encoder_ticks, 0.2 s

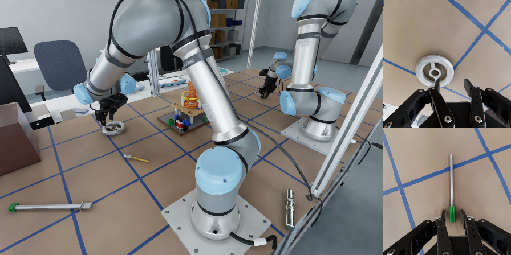R joints 46 -76 134 -161 -84 -23, 444 -582 16, 21 -8 -98, -35 -94 0, 34. L joints -73 -119 -97 -39 95 163, 691 464 88, 22 15 -97, -55 83 0, 58. Camera -235 641 579, 66 -52 -54, -63 -78 -1
2570,1181,3572,216,1095,1788,34,1213,699,946,1600,3124,3903,58

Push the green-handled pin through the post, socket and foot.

2571,1184,3570,215,1095,1788,34,1213,699,946,1600,3124,3903,59
